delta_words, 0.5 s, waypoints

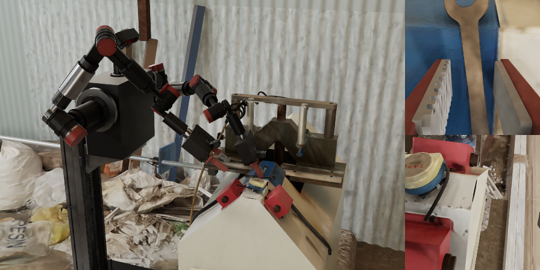R 77 646 1486, 78 62 -13, -17 0 -99, 70. L 224 756 1644, 46 88 -12, -24 0 -97, 21. Camera 836, 0 34 94, 100 0 0

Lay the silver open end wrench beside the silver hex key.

R right 0 tipaway 0 L near 1 cw 1 close 21
